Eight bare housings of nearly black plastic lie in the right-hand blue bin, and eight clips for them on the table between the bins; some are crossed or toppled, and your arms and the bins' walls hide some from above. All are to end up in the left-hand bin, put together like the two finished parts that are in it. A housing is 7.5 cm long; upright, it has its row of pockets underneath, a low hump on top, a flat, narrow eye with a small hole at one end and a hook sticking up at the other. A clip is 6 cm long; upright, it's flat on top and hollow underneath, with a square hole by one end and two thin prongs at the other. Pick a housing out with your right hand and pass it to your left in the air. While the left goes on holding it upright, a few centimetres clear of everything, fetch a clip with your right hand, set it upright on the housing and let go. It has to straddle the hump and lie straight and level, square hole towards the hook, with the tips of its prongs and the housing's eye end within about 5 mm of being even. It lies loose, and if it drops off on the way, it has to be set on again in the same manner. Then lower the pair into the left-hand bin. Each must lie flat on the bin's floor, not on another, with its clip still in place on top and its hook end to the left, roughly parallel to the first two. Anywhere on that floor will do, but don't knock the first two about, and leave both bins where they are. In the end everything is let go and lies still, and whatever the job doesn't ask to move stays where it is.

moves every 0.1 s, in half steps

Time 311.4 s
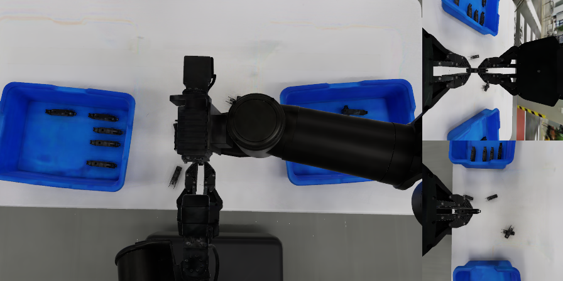C581 R495679273501600501600499499013e574596246 L495684263501561579600500499013e422656170

R498506498
R498504498
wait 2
R500502498500500500522
R500502500500500500522
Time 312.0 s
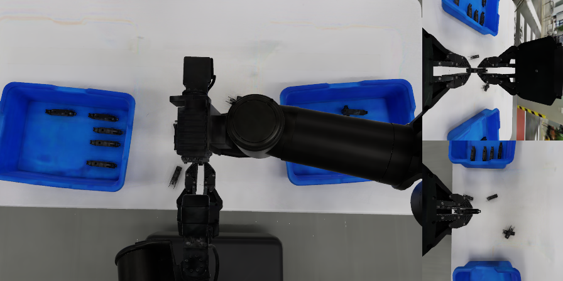C581 R495680273501600501600499499021e574597246 L495684263501561579600500499013e422656170

R500500498500500500519
R500500500500500500508
hold
hold
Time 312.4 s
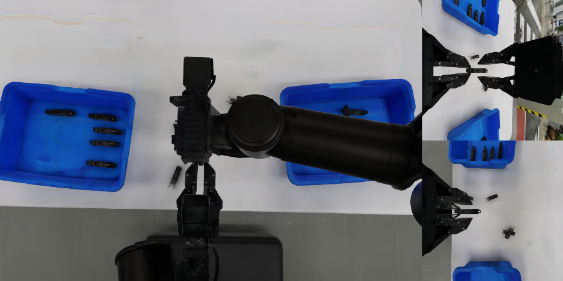C581 R495680273501600501600499499034e574597246 L495684263501561579600500499013e422656170

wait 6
R500488500
R500476500
R498458502
R498448502 Le510502483
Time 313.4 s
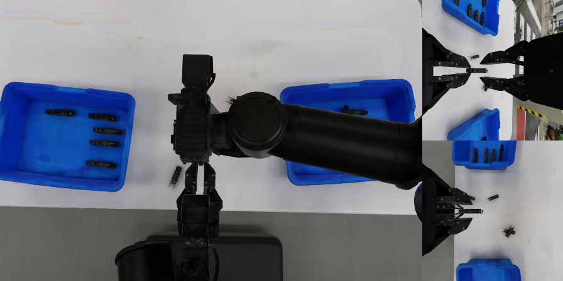C581 R495675272502600500600498499034e575595246 L495684264501561580600500499013e421656170

R527472510500512502490 L479496503498514500490e469488488
R556500518496524501490 L457496504496526499490
R558512516496524501492 L448490513500522502490
R553514511496524501500 L452490510498522502490
